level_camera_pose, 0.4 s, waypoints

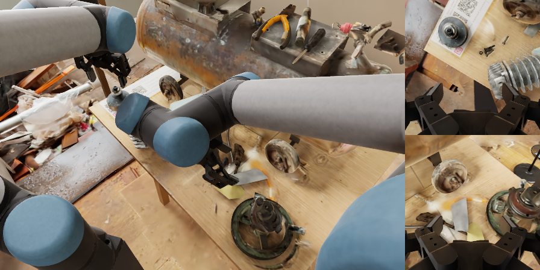R 63 597 376, 68 73 6, 12 -3 -99, 85. L -268 539 616, 1 100 -1, 97 -1 -25, 85. Camera 729, -1 79 62, 100 1 0
R516649344568573506512497401085 L433635404501600499597499475085

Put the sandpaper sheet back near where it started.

R516648344564577505511497401085
